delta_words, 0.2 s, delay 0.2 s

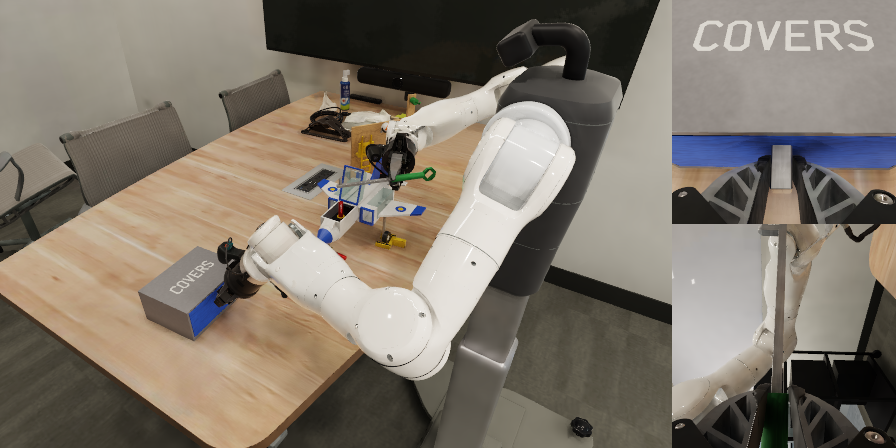R 137 472 880, -24 0 -97, 0 100 0, 14. L -245 685 716, -57 76 30, 47 0 89, 12. Camera 744, 0 56 83, 100 0 0

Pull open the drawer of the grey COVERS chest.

R right 0 tipaway 0 close 14 L right 6 near 3 tipaway 0 close 12
